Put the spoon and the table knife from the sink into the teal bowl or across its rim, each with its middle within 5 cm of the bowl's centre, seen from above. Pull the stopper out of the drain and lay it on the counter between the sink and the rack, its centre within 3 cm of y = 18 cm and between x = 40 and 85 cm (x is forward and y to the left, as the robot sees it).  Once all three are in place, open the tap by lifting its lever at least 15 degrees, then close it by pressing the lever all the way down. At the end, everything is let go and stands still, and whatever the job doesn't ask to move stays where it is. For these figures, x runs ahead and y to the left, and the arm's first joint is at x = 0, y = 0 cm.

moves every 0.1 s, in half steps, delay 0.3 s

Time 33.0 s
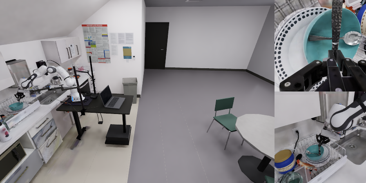C527 R049759679472588460448452429011e166656747

R462534484
R467522488
R471514490
R474510490
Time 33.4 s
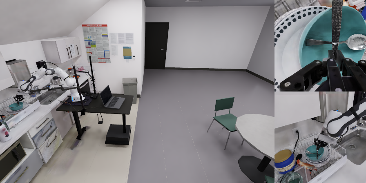C527 R047766676473588460448452429011e162662745

R475508491498502504522
R477510490500502503522
R481512492500502503521
R485510494498502501512
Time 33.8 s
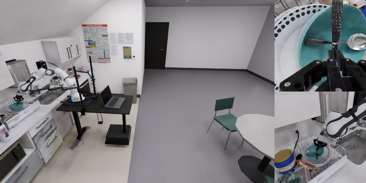C527 R045767676472587460448451430016e161664745

R492508496
R496504498
R500498500
R501496502
